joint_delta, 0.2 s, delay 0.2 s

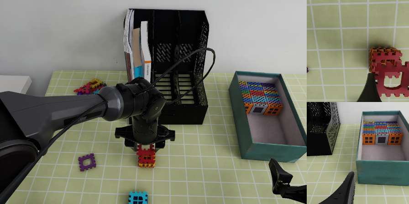R joints 1 -1 0 1 26 3, 169 -293 151, 93 3 -36, 1 -100 -5, 100. L joints -48 105 -71 2 57 -46, 250 50 82, 7 0 -100, -4 -100 -1, 47. Camera -55 34 629, 65 -1 -76, 1 -100 1

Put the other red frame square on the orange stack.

L488515499514492465488
